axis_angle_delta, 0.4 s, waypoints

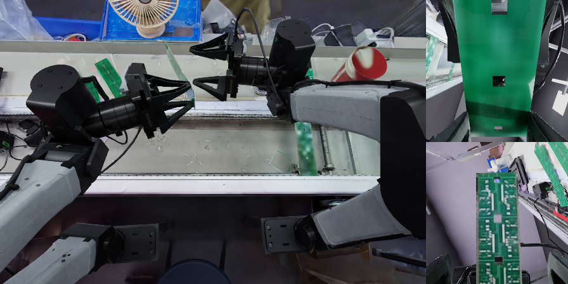R 356 14 300, 19 98 -8, -32 -1 -95, 75. L 270 42 328, 33 -94 -10, 32 1 95, 44. Camera 65 10 684, 30 -5 -95, -5 -100 3

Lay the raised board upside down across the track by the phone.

right position: 0.4 1.7 -0.1; rotation: 0.16 -0.07 0.98 0.7; gripper: 7.6
left position: 0.0 0.0 0.1; rotation: 0.44 -0.90 -0.03 0.5; gripper: 3.3
